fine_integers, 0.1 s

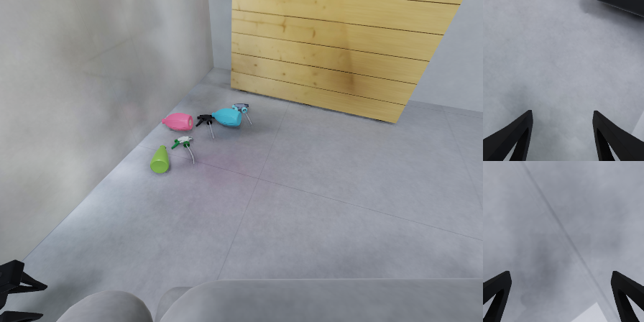R 254 -684 69, 16 -22 -96, -79 -62 1, 89. L 203 479 177, 21 -55 -81, -93 -37 0, 54. Base. Camera 64 62 732, 70 -1 -71, -1 -100 0
25392,-68385,6896,26848,-13061,3708,8884,20271,47866,17728,22307,-15160,7222,5387,0,0,0

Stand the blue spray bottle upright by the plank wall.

25368,-68318,6881,26863,-13100,3691,8884,20283,47872,17733,22311,-15151,7221,5440,987,267,-124
